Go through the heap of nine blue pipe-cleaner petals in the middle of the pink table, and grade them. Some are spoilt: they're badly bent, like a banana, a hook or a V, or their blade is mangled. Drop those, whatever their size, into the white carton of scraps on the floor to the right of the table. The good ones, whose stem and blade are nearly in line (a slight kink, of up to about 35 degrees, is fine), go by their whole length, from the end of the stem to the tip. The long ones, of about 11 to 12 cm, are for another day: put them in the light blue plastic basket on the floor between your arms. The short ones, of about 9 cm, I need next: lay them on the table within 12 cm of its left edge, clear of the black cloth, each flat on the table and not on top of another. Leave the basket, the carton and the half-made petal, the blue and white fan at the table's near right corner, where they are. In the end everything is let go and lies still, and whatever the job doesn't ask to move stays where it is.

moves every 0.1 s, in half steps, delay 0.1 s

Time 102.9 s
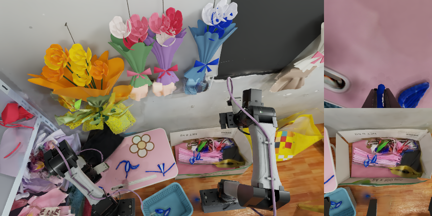C555 R576673349497590544600500507090 L390784311501600500571499430006

L494534501
L494534499
L496534497
L496528497
L498522498
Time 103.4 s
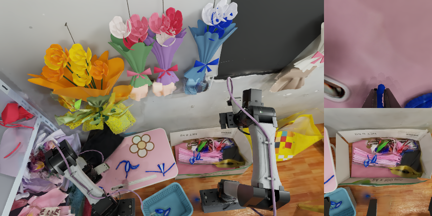C555 R576673349497590544600500507090 L390788311501600501571500430006

L498518498
L499516496
L501516496
L501516494
L501514494
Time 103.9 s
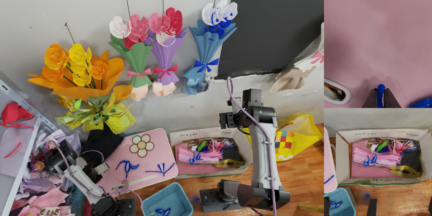C555 R576673349497590544600500507090 L389789312500600501571500430006

L501508496
hold
hold
hold
hold
